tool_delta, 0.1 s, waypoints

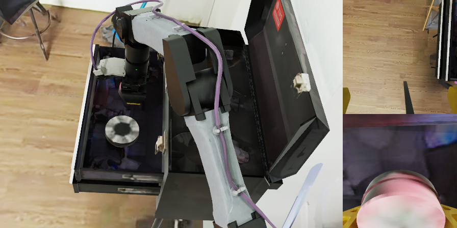R 2 743 584, -1 100 2, 0 -2 100, 58. L -312 402 372, -5 88 46, 100 1 8, 93. Camera 700, 11 82 57, 99 -14 0

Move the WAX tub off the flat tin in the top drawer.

R498497497501499499487
